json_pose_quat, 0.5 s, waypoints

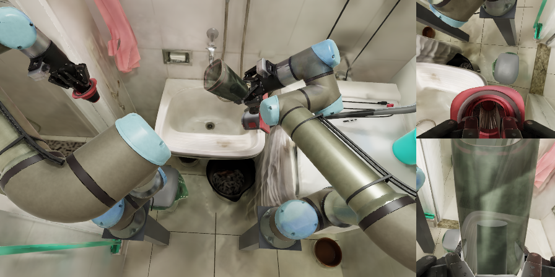R 399 -107 1228, 12 70 -70, 98 1 18, 65. L 350 411 1268, -1 -30 -95, -13 95 -30, 23. Camera -136 -25 1857, 48 2 -88, 6 -100 1
{"right": {"position": [0.399, -0.107, 1.228], "rotation": [0.207, -0.622, -0.682, -0.324], "gripper": 0.065}, "left": {"position": [0.350, 0.411, 1.268], "rotation": [0.013, 0.063, -0.986, 0.151], "gripper": 0.023}}

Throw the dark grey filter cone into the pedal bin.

{"right": {"position": [0.357, -0.259, 1.205], "rotation": [0.117, -0.663, -0.693, -0.260], "gripper": 0.026}, "left": {"rotation": [0.013, 0.064, -0.986, 0.151], "gripper": 0.042}}
